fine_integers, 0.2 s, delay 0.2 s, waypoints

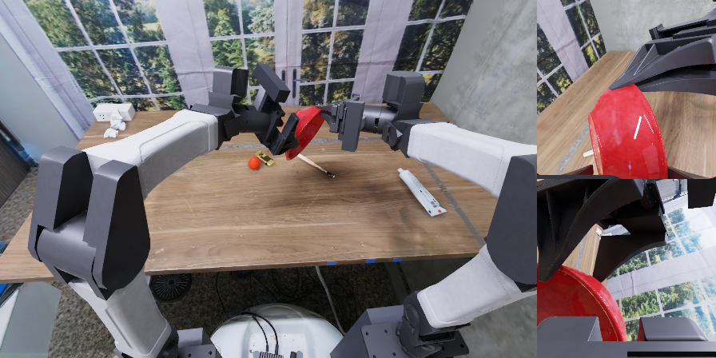R 451 -127 274, 55 82 -15, 35 -6 94, 5. L 413 -41 232, 40 -85 -34, -92 -36 -16, 74. Camera -98 55 622, 68 -7 -73, -10 -99 0
45101,-12677,27369,9995,20342,19285,543,41266,-4082,23169,17607,-13408,13673,7400

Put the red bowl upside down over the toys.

45121,-12478,27369,10045,20381,19332,0,41266,-4082,23169,17603,-13399,13605,3404
